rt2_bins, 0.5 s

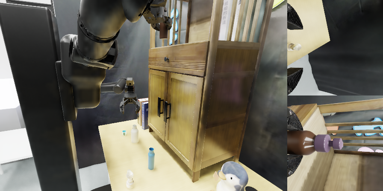R 378 -66 796, 71 67 -22, 69 -73 2, 43. L 198 -4 324, -32 -86 -40, -94 35 0, 72. Camera -26 -759 644, 37 89 -27, 92 -39 0

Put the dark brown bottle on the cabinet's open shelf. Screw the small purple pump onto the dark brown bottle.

0 178 143 126 127 129 95 255 128 128 128 128 128 128 81
